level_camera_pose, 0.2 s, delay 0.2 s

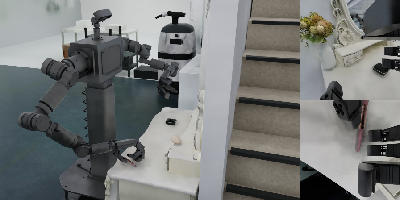R -97 873 1462, 19 98 -7, -98 19 -6, 27, tips -60 -72 132, -64 -105 129, -40 -121 127, -6 -90 64. L 163 729 2182, 77 55 -32, -30 -13 -95, 112, tips -60 53 145, -86 178 129, -65 205 125, -11 105 32. Camera 892, 0 34 94, 100 0 0
R476718616519598493402519494027t500500500i500500500m500500500r500500500 L541682796577555468470487405112t500500500i500500500m500500500r500500500

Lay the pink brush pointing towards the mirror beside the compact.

R476720616519598493402519494029 L541682796577555468470487405115i500499500m500499500
